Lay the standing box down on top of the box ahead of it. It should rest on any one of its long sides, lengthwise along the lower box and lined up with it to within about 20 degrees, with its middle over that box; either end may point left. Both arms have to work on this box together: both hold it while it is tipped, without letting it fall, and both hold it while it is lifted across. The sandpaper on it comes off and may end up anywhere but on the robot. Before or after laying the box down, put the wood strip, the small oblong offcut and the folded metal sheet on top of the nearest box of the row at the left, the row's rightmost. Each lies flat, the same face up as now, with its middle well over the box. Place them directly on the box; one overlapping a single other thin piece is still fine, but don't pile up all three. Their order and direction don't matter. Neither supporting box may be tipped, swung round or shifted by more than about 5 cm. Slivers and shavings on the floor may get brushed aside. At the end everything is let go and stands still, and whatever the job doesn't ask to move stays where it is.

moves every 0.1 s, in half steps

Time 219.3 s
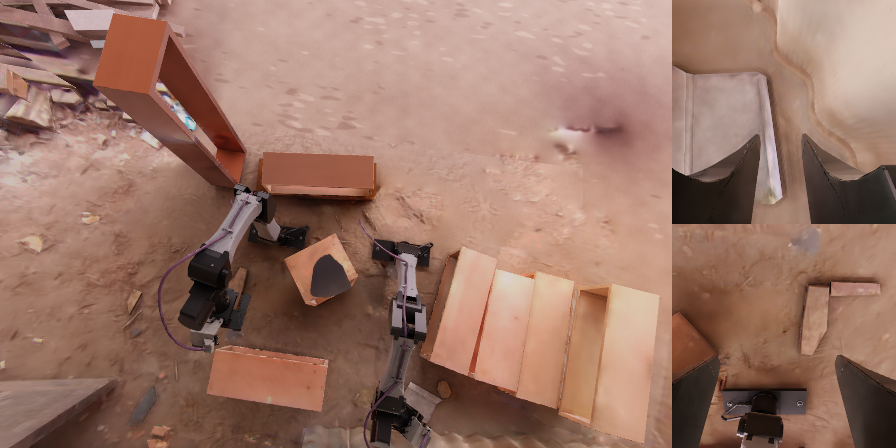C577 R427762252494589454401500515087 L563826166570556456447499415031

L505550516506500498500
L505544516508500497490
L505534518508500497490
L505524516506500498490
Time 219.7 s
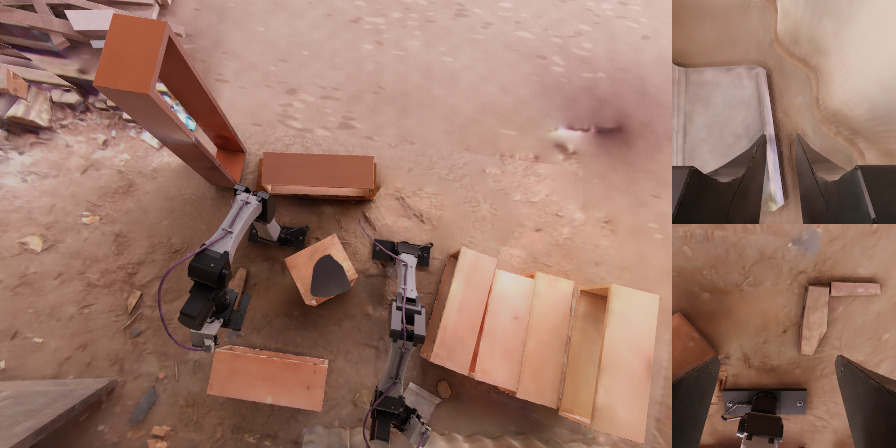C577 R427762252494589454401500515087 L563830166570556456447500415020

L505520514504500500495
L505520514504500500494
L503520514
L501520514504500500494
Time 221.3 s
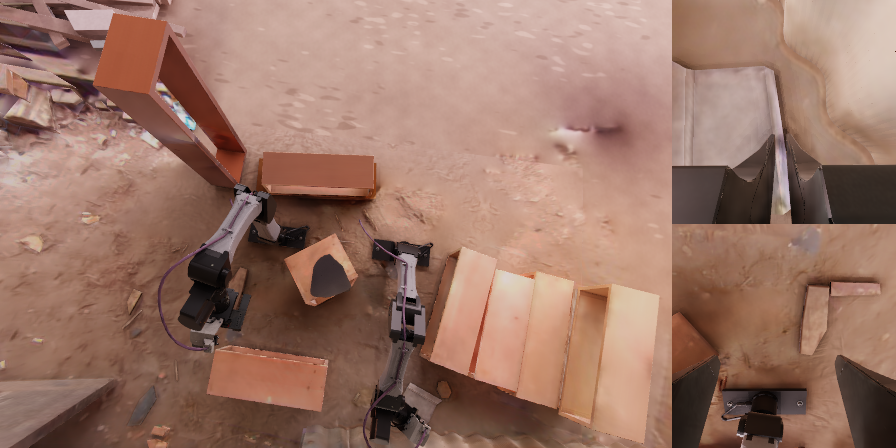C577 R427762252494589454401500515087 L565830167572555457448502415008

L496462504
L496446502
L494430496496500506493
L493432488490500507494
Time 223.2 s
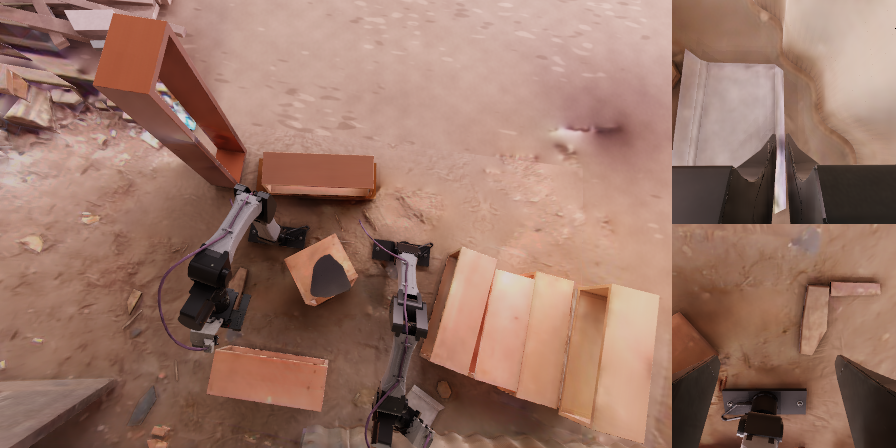C577 R427762252494589454401501515087 L564821167570557457447501415006

L502510506
L502506504
L502504502
hold
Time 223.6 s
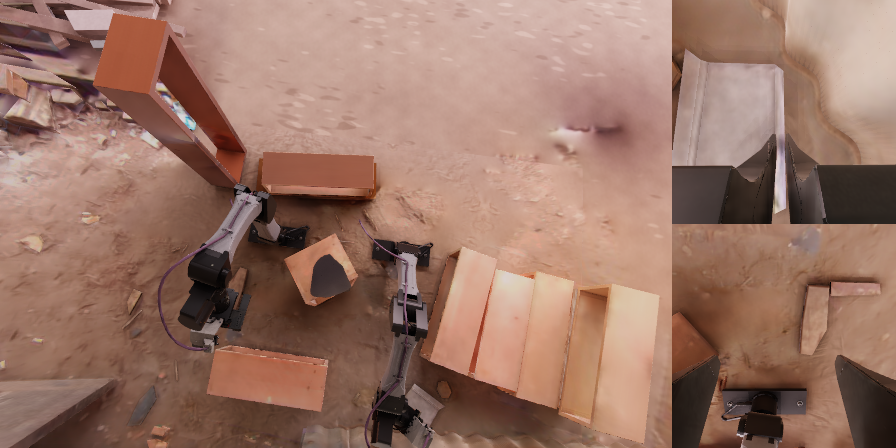C577 R427762252494589454401500515087 L564822167570557457447502415006

hold
L498472506
L495440510500500496495
L488400521498502494495
L481358517487502493495
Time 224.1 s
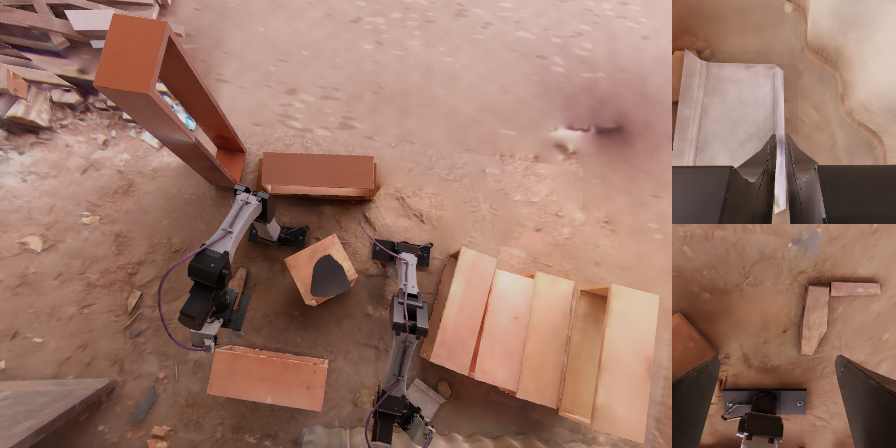C577 R427762252494589454401500515087 L565818173572558462447510416006

L472330526479504494495
L466324535477506492495
L472334552480504496495
L481348564482502499495
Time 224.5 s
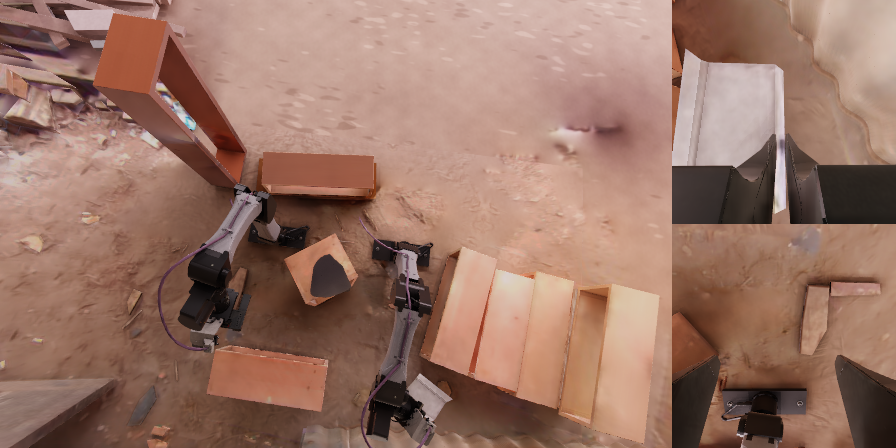C577 R427762252494589454401501515087 L562794181573553457445508417006

L508374578483492513495
L527396590482482523495
L548440601486470523495
L560482608492462521495
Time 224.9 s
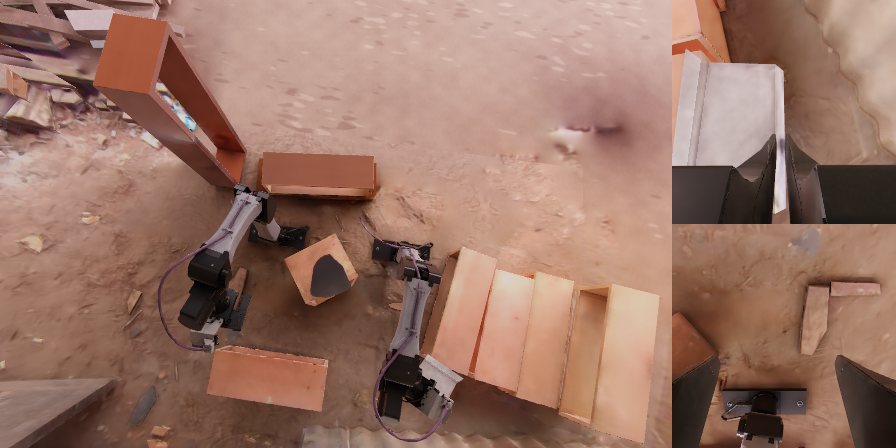C577 R427762252494589454401501515087 L568776198574555461453501412006

L568518605499460512495
L567534597500462506495
L564544571498470504495
L564548551498476500495
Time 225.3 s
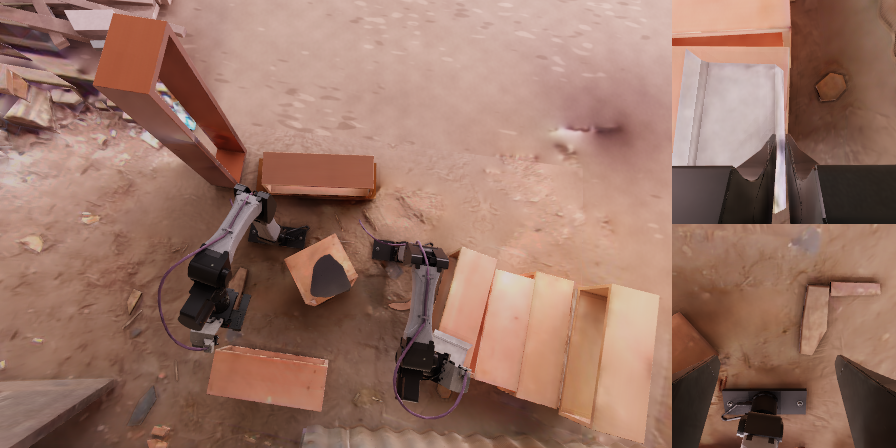C577 R427762252494589454401501515087 L580782213579557477470503405006

L548550522498486500495
L531552510500494500495
L516544503
L510534505
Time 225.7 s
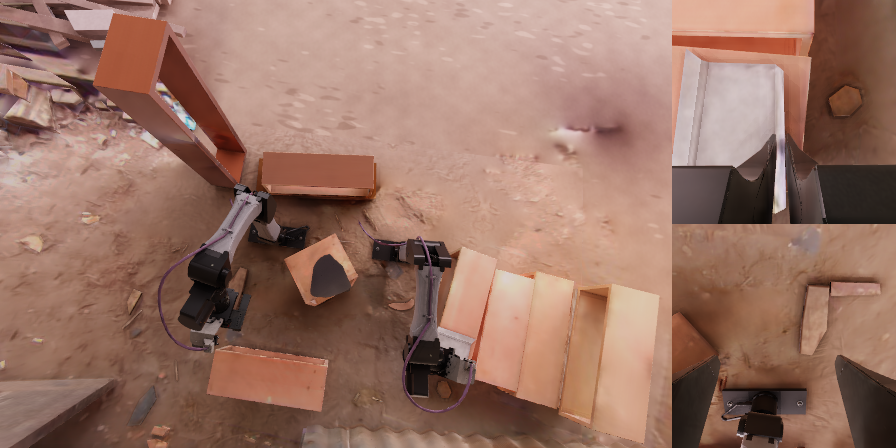C577 R427762252494589454401501515087 L586790215580556479475501403006

L506522504
L504516504
L504516504
L502516504
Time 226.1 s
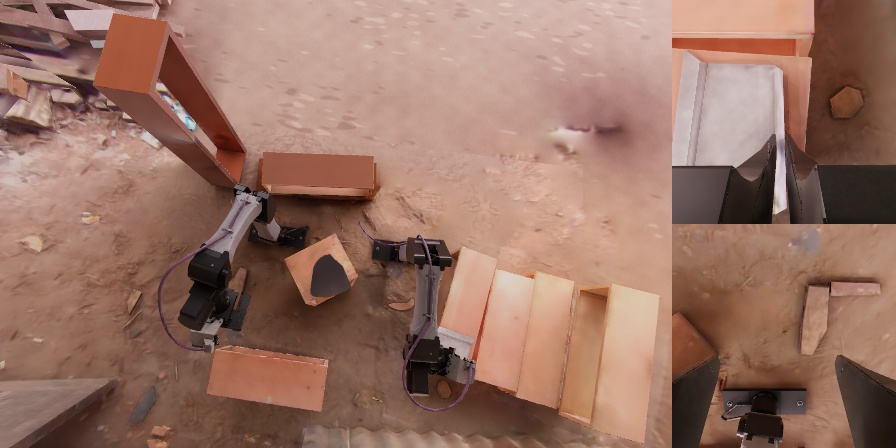C577 R427762252494589454401501515087 L586791215580556478473501404006

L502514504
L502514504
L502514504
L500514504
L500514502
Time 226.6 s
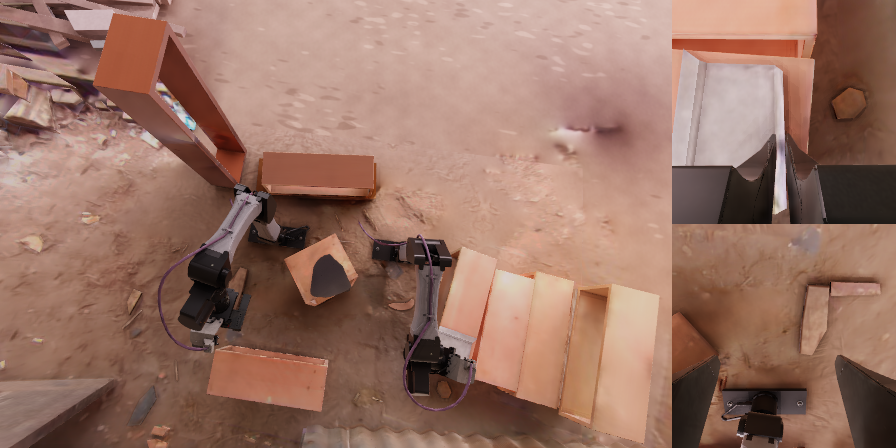C577 R427762252494589454401501515087 L587791215580556479474501403006

L498510500
L496510500
L496508500
L496508498
L498508498
L498508498
L496508500
L496508498
L498508498
L498508498
L498506500
L498506500
L498506500
L498504500
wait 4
L498502500500500500527
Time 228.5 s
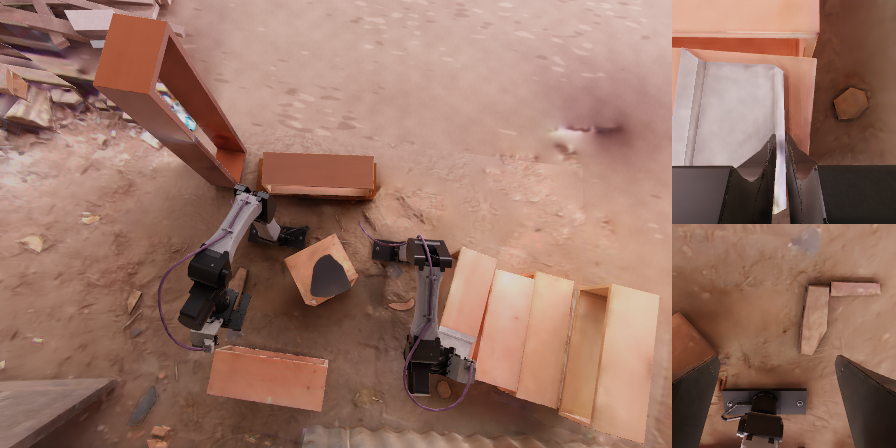C577 R427762252494589454401501515087 L587792215580557480475501403009

L498502500500500500527
L502496500502500496519
L502494502504502496500
L502494502504502496500
L502494502504502496500
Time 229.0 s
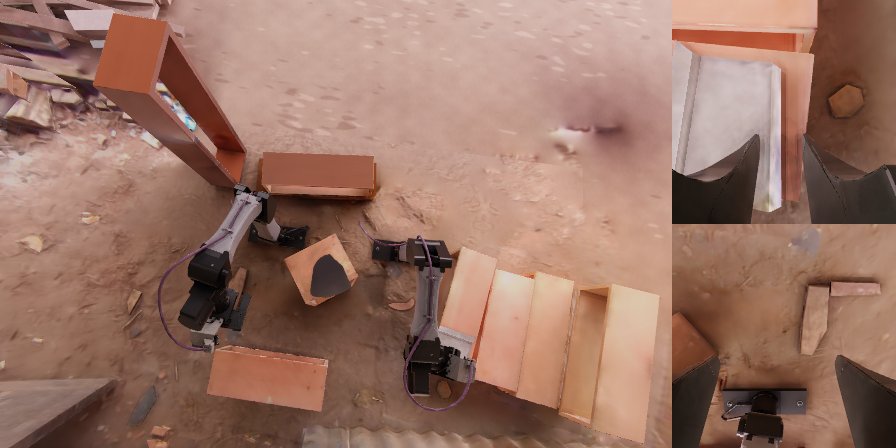C577 R427762252494589454401501515087 L586793215579557479476499403031

L500486502504502496500
L496476500
L492460499
L487442491494502498500
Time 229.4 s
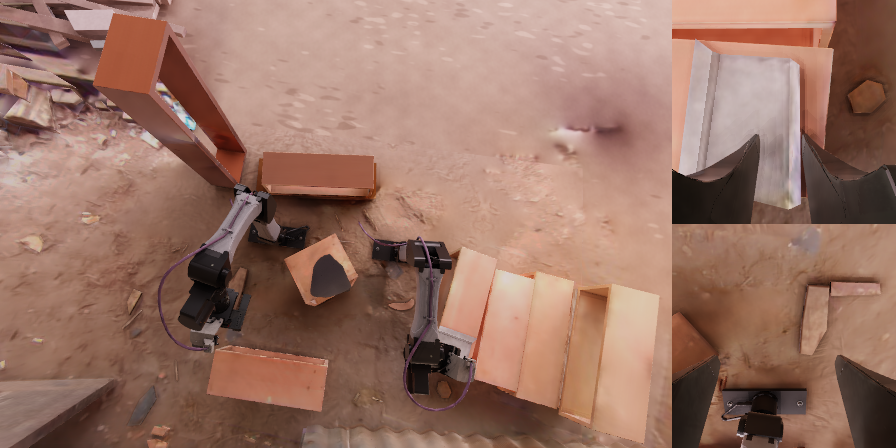C577 R427762252494589454401501515087 L587793218580558485475508403031

L479418484486502499500
L474400480480500498500
L453424485489506509500
L433454493498512520500
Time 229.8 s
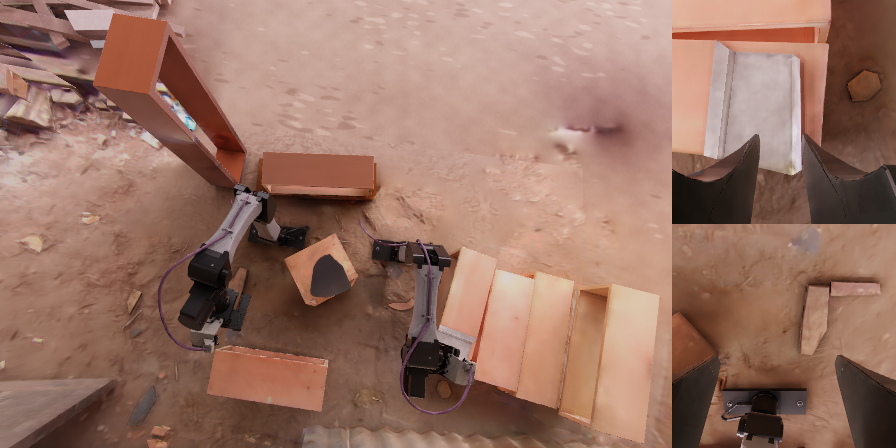C577 R427762252494589454401501515087 L581784220578561485473512405031

L416500504509518533500
L405530513517522543500
L400548526524524548505
L395558538530526550505
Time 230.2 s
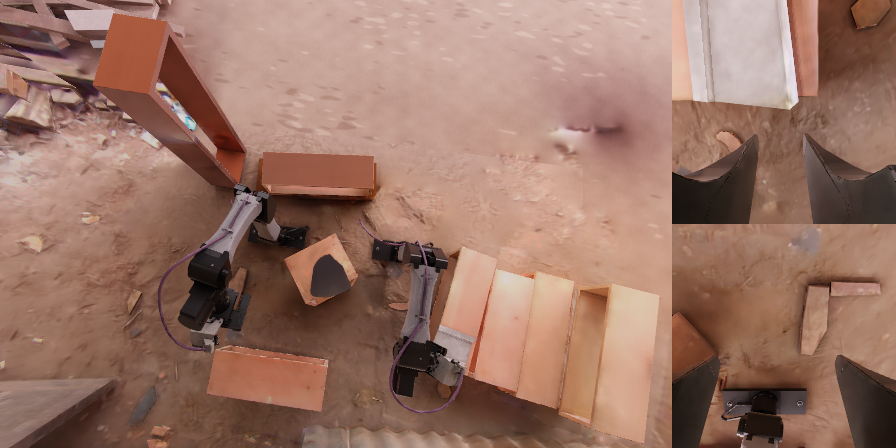C577 R427762252494589454401501515087 L568790224562578488461517410034

L392566554534528554506
L390566564534530556500
L387564571532530558507
L385558575529530560505
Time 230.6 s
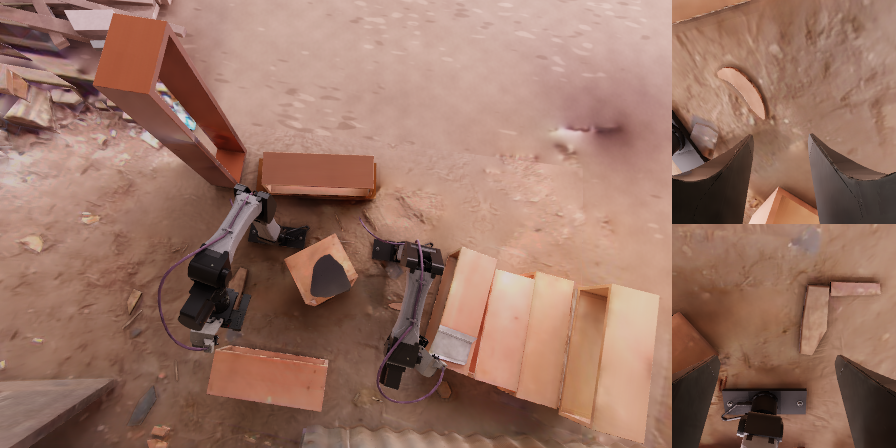C577 R427762252494589454401501515087 L552804236538592504445527421042

L387554571527532560500
L393550568527532560500
L398546564526532558500
L404544563528532558500
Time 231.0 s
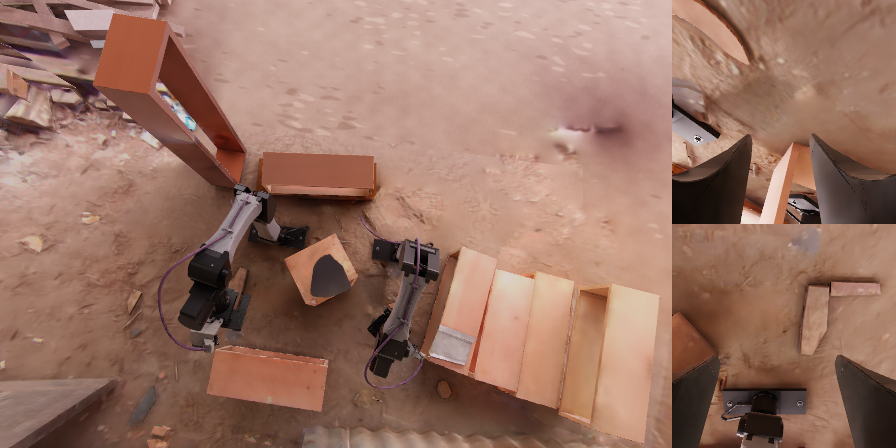C577 R427762252494589454401501515087 L538815249513597520428523435043

L410538561528530556500
L416538562530530556500
L422528562526526554500
L426520560522522553500
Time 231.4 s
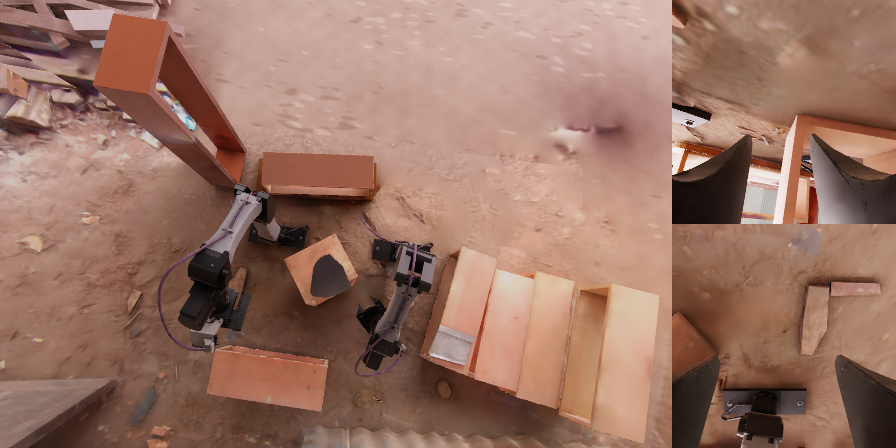C577 R427762252494589454401501515087 L527823260492592538416514447043

L432510557515518545500
L438504555511514537500
L456498533504508526500
L471494512499504518500
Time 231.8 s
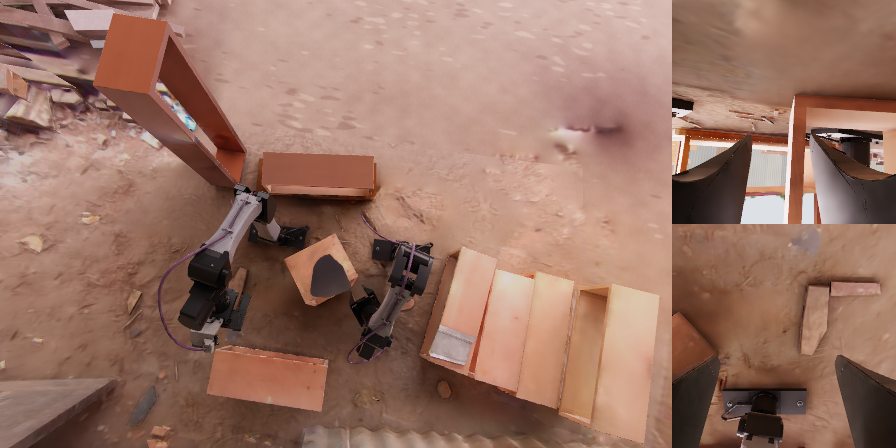C577 R427762252494589454401501515087 L520825269481586548412507453043

L482492495493502513500
L485494491493504509500
L489496491490504507500
L489496491490504507500
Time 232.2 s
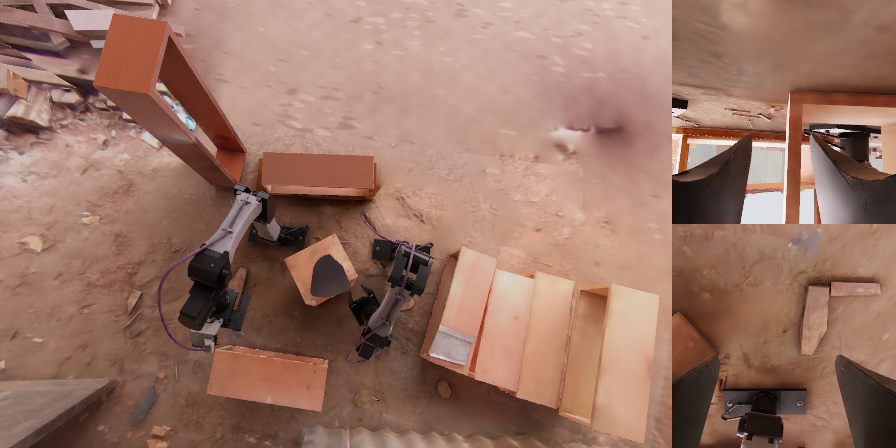C577 R427762252494589454401501515087 L519825269479585548412504453043

L491496491492502507500
L494494494494502504500
L496494494494502502500
L498494494
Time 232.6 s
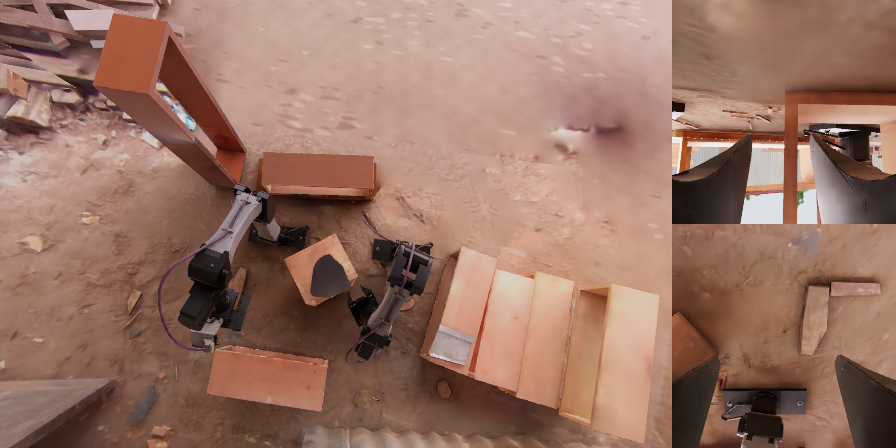C577 R427762252494589454401501515087 L518825269478586547411502454043

L498494494
L500496494
L500498494
L500500496
L500500496
L500498496
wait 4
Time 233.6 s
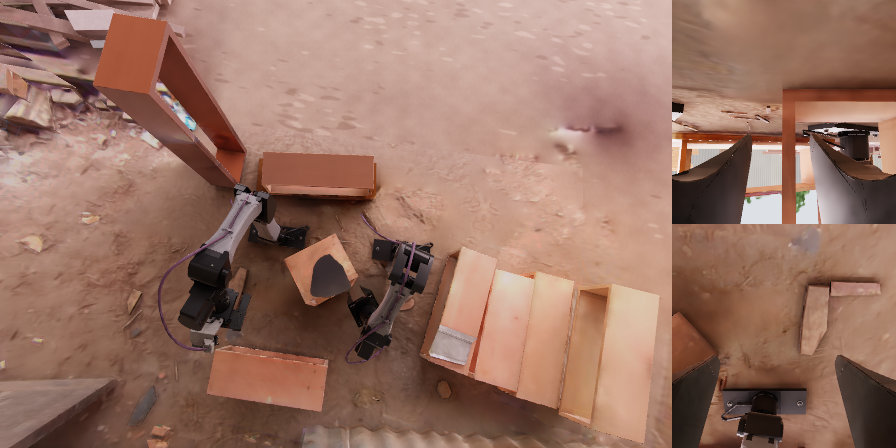C577 R427762252494589454401501515087 L518824268478586545411501454043

hold
hold
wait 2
L493500511
L486498523
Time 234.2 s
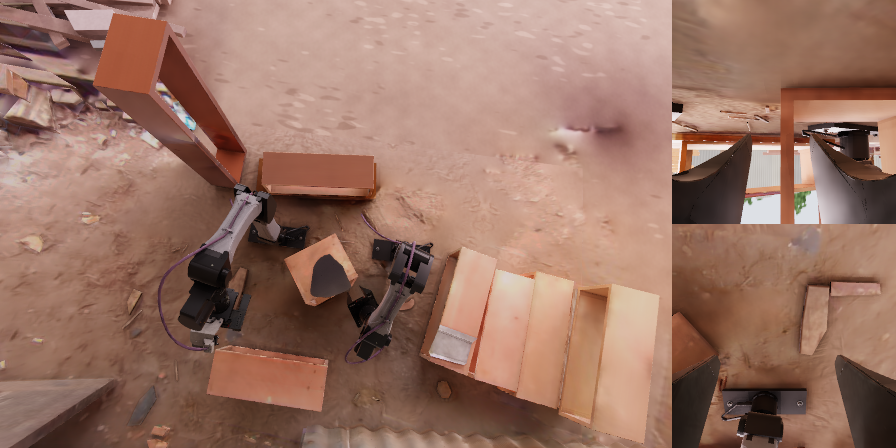C577 R427762252494589454401501515087 L517824269478587545411500455043

L481498536
L481502546504494498500
L489506545510492497500
L493508539512492497500
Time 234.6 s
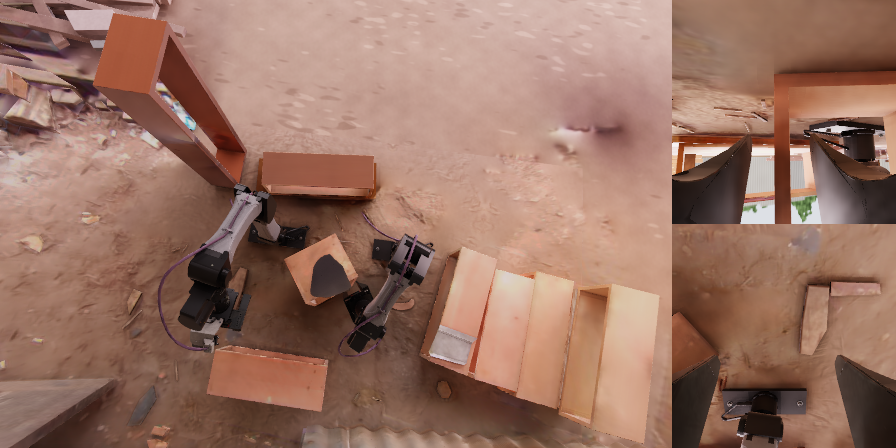C577 R427762252494589454401501515087 L514823273479588543410499456043

L496508528510494499489
L498506524510494499489
L499506520510494499461
L501506520510496499467
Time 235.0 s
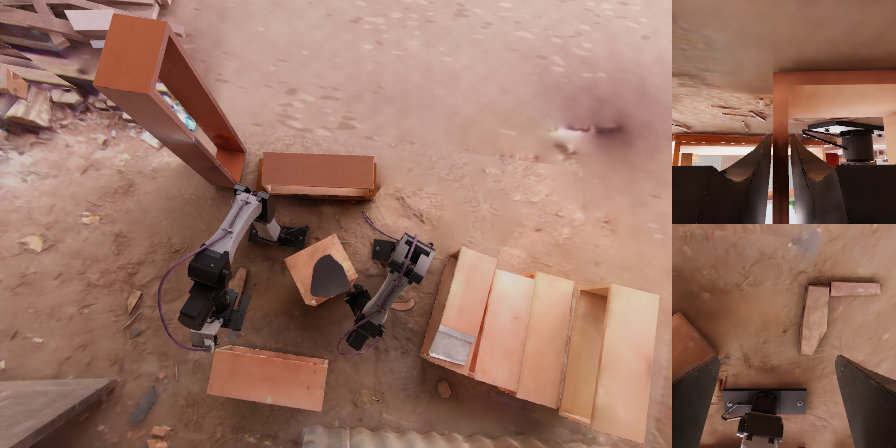C577 R427762252494589454401501515087 L514823273478588543411500455012

L501508520510496499487
L501508518508496499490
L501508520508498499490
L503508520510498499490
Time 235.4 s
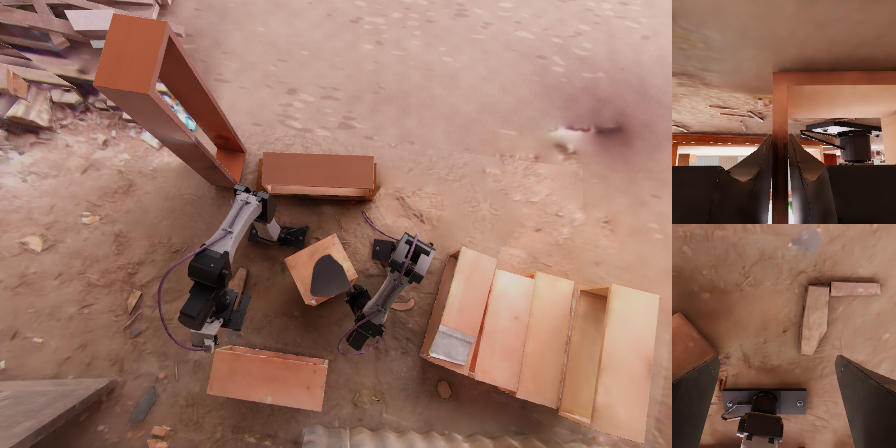C577 R427762252494589454401501515087 L514823273478588542411500455011

L503508520510498499490
L501508520510498499490
L501506520510498499490
L503506520510498499490
L512508501508498501490
L521510484508496501490
L531510464508494501490
L542510443506492500490
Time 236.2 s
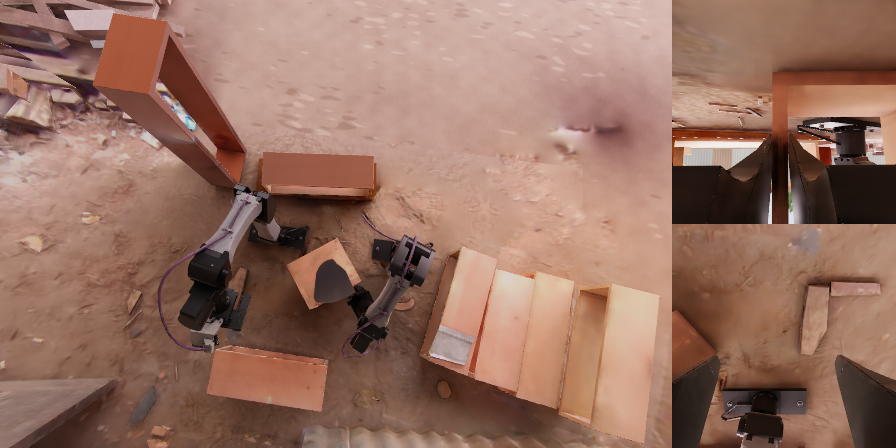C577 R427762252494589454401501515087 L515823272475585545413500452011

L548508424502494498490
L553508410496494496490
L555510402494492494490
L555510402496492494490
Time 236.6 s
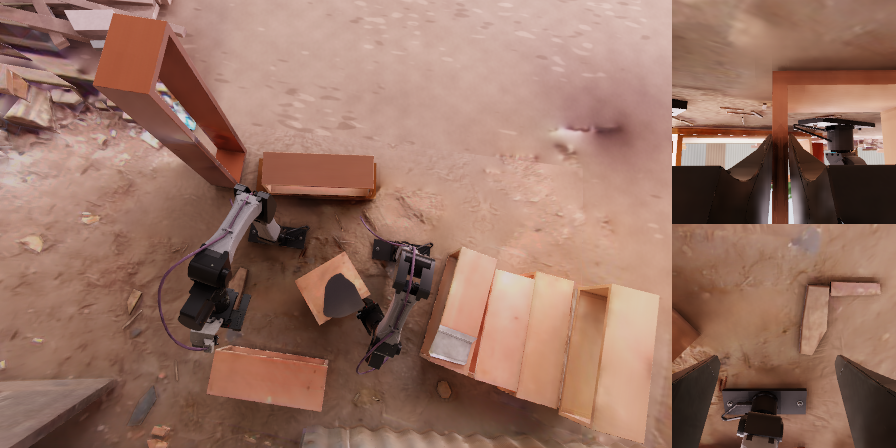C577 R427762252494589454401501515087 L522823261473585546414500449011

L555510404496490494490
L555510404496490496490
L555510406496490494490
L555510408496492494490
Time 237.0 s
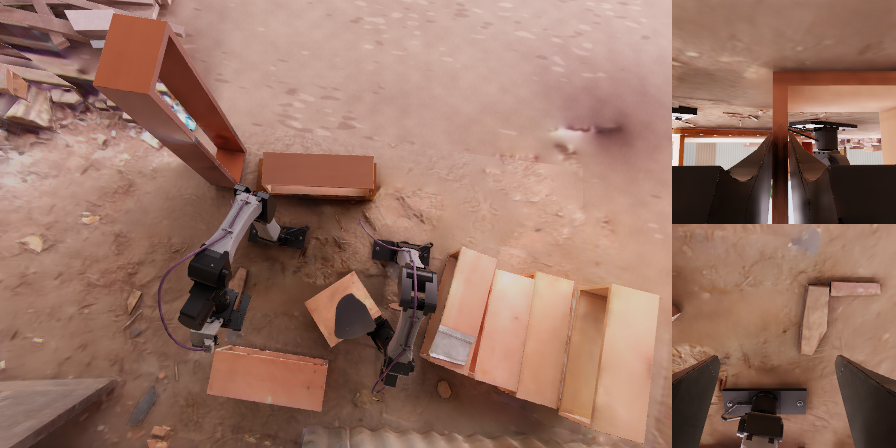C577 R427762252494589454401501515087 L529823248471585545416500445011

L550512418496492494490
L546512424496490494490
L541516433496490494490
L538516439496490494490
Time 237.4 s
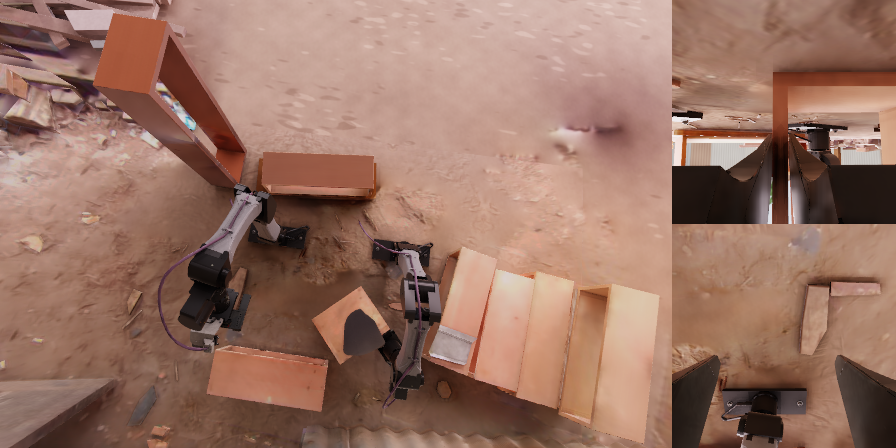C577 R427762252494589454401501515087 L534823240470585544418500443011

L531516454496492494490
L525516464498494494490
L522514470498494494490
L522514472498494494490
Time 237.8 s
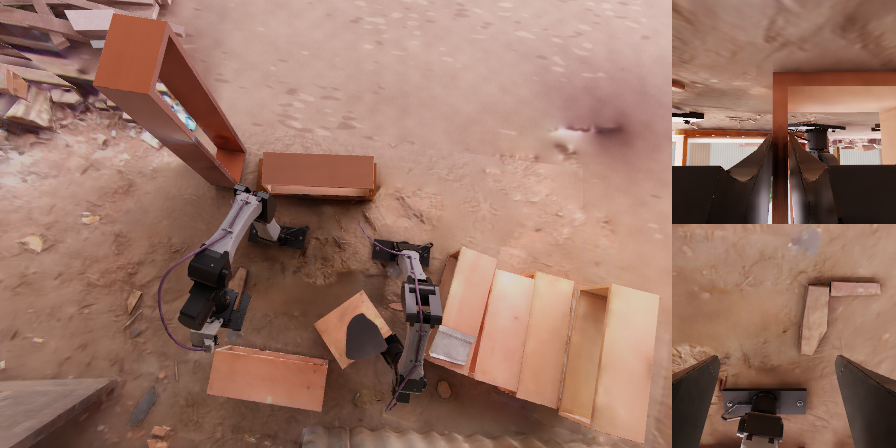C577 R427762252494589454401501515087 L535823238470584544418500443011

L520514474498494494490
L520516474498494494490
L518514479498494494490
L517514481498494494490
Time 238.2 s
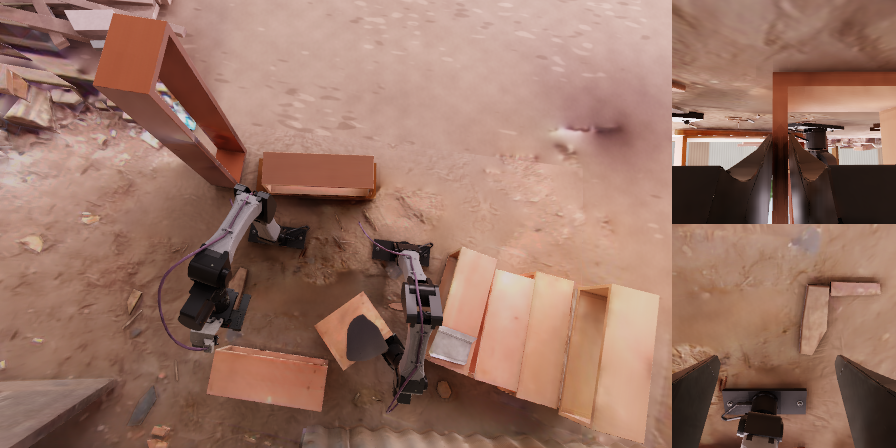C577 R427762252494589454401501515087 L535823237469584544418500443011

L515514481498494494490
L509514489498494494528
L502514498498494494528
L510510493500496496527
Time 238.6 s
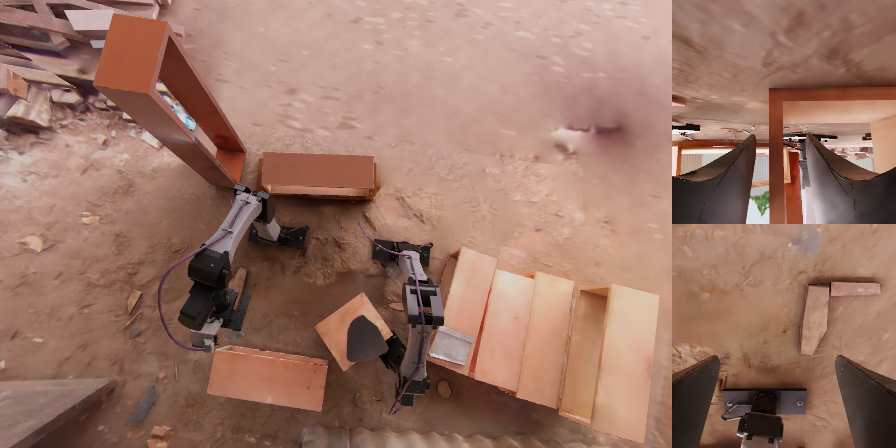C577 R427762252494589454401501515087 L536825234470587539420499440038

L516502493506500498507
L528500476506502500500
L537502461506504500500
R519512481492494499500 L550500444490514495500
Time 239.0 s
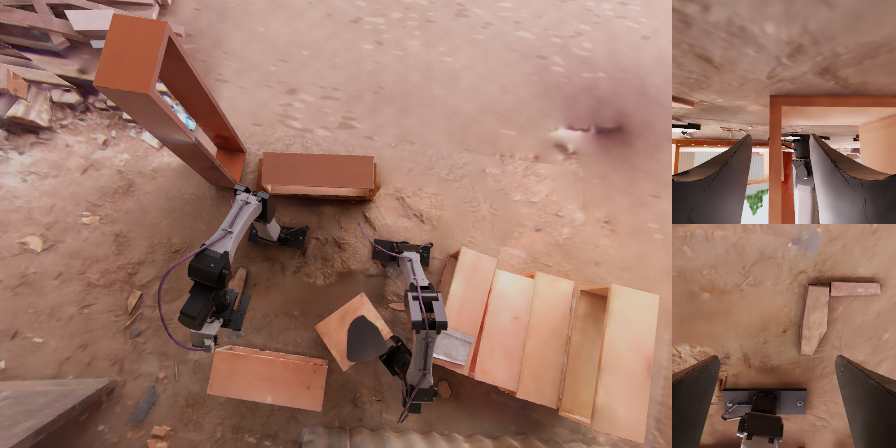C577 R427762251494588453401500514087 L541825227469587538422500438043

R539526463486486495500 L557496430473524490500
R556532468485482491500 L561482425461532483500
R563528483489482489500 L561474427456538477500
R564520493489484487500 L561468427454540473500
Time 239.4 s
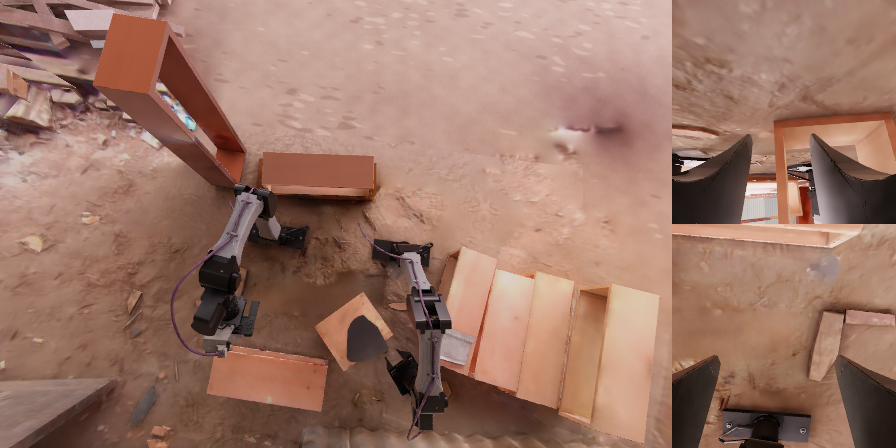C577 R434768245500585447400503505087 L550822213480596520415493448043

R564518497489486485500 L563456425450542470500
R562520499491486485500 L563436425447542466500
R562522501491486485500 L563414427445542462500
R563522505493484484500 L559384425443542458500
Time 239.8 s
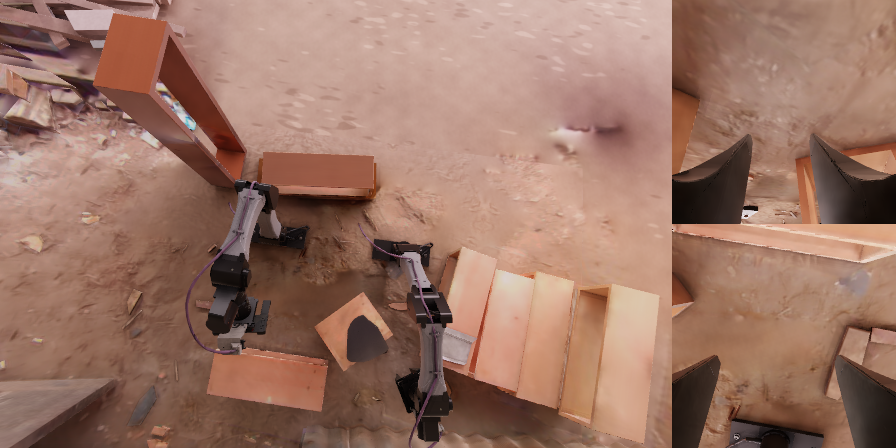C577 R442772244508582443400508497087 L558816199497600495406495466043

R561522507493484482500 L555368428440540454500
R559522510493484482492 L551356436442538450500
R559524512495486484492 L546350444448538448500
R559524514495486484492 L535338455450536446500
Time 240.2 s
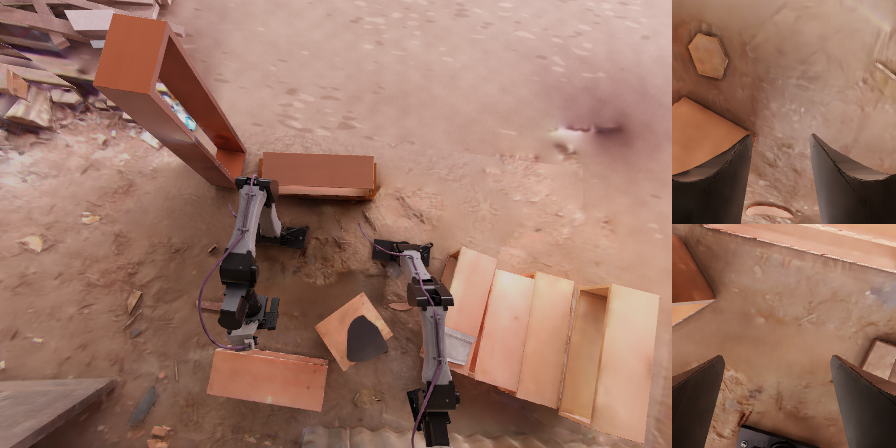C577 R450776245518579441402514489079 L567797186515592463402508480043

R557524514495486484500 L527328462450536444500
R553526516497486484494 L520316478451534441500
R551528516497484484495 L517304489453530439500
R549530516497486484494 L510300505457526437500
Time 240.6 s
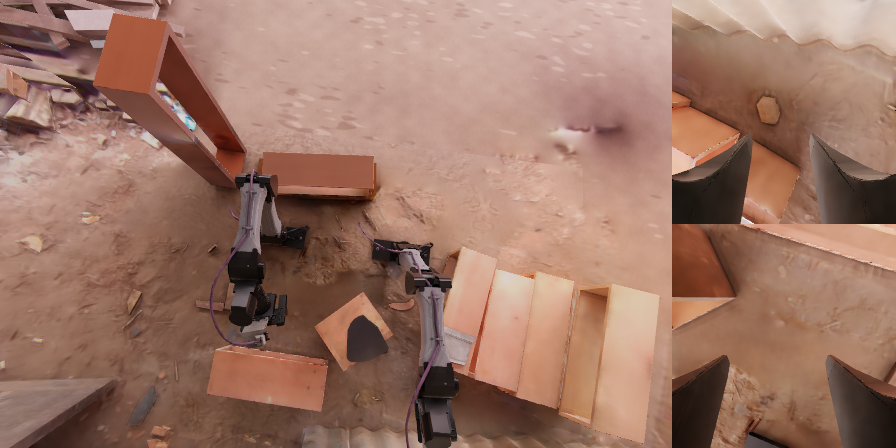C577 R457781246526576441403519482072 L570772179529571436405529490043

R547530517497486486500 L505300518459524437500
R546530519495486486494 L497306536463522437500
R541530517495486486495 L494308549467520436500
R538532519497488488493 L487312567471518436500
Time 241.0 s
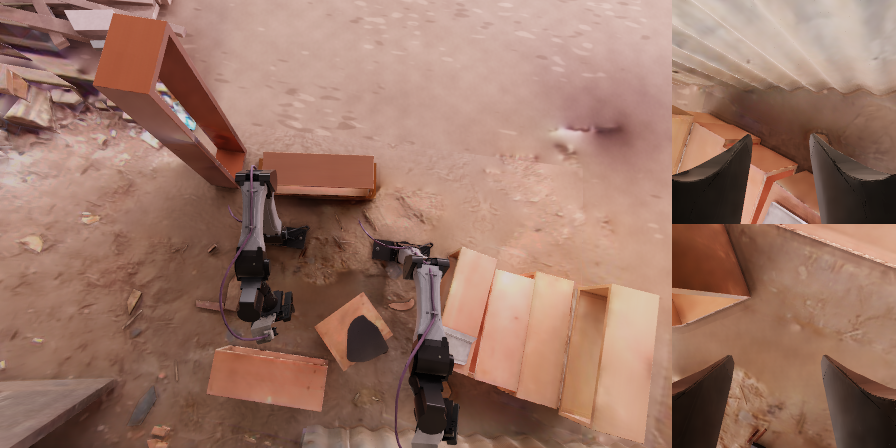C577 R462787248533573441406523476065 L569743181537545419416553491043

R535532517497488488495 L482318576473516436500
R531536516495488488493 L477326590477514436500
R529538514495488490500 L473336600481512435500
R527540516495488490493 L472350612485512435500
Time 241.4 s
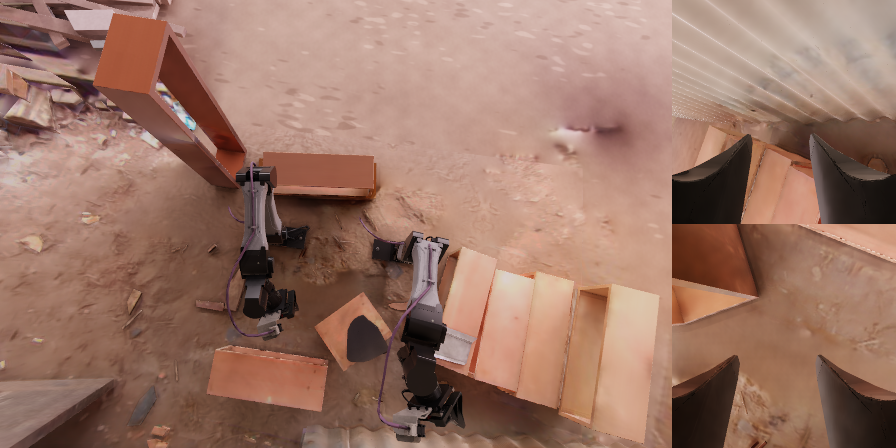C577 R466793249538570440408525471057 L563715192538518409433573486043

R525540514495490492495 L469362617489512433500
R521542514493490492492 L467380627495512430500
R519544513492490495494 L466396629499510428500
R517548513490490495494 L462416629504512423500
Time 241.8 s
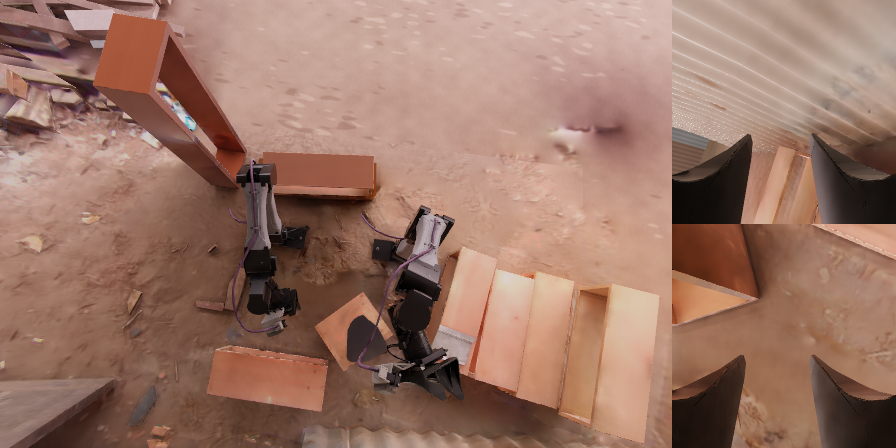C577 R468801250542566437409526467048 L556692211531497405454587482043

R515550511488490497500 L460428631506512419500
R513552509486490499500 L458452630508516417500
R511552507484490501500 L455468626508518415500
R511546507478490502500 L440504613510524417500
